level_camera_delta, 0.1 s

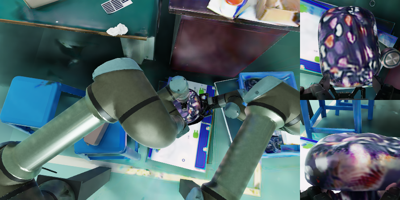R 305 1230 257, -70 71 -6, -8 1 100, 87. L 203 1071 266, 25 97 2, -9 0 100, 79. Camera 1530, 1 97 24, 100 -1 0

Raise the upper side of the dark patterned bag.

R468467497500500500501 L477438503500500499499
